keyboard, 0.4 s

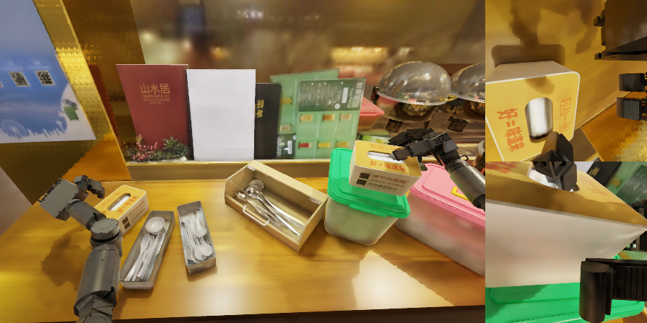R 475 360 551, -76 52 39, -59 -28 -76, 47, tips -58 -62 139, -70 -117 137, -44 -130 133, -6 -89 62. L -550 544 542, 24 77 60, -97 21 13, 69, tips -58 72 136, -70 148 128, -49 176 130, -11 105 32. Base. Camera 707, 0 58 81, 100 0 0

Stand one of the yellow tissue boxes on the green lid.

R> a2 f6 w2 k1 j1 x37 L> z2
